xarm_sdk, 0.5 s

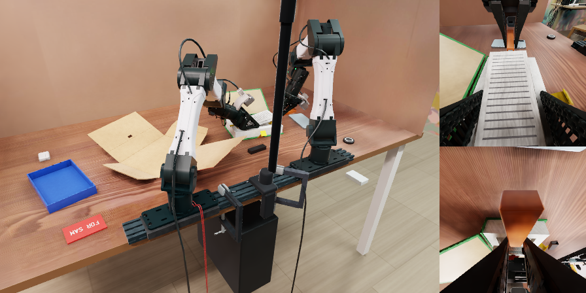R 312 -333 65, 8 41 -91, -99 17 -1, 19. L 332 -202 49, -18 -88 -45, -98 20 0, 88. Camera -592 453 565, 76 -42 -49, -48 -88 0
right.set_servo_cartesian([312.0, -332.6, 64.9, -179.7, 24.9, -99.6])
right.set_gripper_position(180)
left.set_servo_cartesian([332.0, -202.0, 49.2, -179.9, -63.4, -101.6])
left.set_gripper_position(850)

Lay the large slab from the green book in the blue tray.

right.set_servo_cartesian([312.2, -333.3, 65.1, -179.6, 24.9, -99.6])
right.set_gripper_position(0)
left.set_servo_cartesian([336.0, -207.1, 45.4, -180.3, -62.3, -100.3])
